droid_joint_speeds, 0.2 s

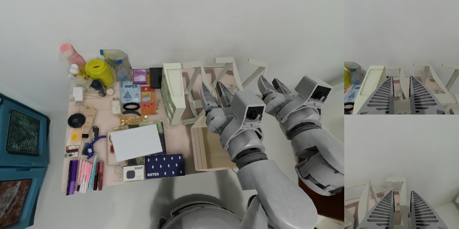R joints -7 13 -9 -76 21 -54 -46, 833 -137 240, 84 -23 -49, -26 -96 0, 42. L joints 14 -7 15 -95 -26 64 39, 799 81 267, 90 3 -44, 4 -100 0, 42. Base. Camera 572 257 677, 32 -11 -94, -7 -99 10

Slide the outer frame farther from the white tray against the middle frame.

[0.06, -0.02, 0.00, 0.17, 0.00, 0.08, 0.04, 0.65, 0.00, 0.00, 0.00, 0.00, 0.00, 0.00, 0.00, 0.65, 0.000, 0.000, 0.00]
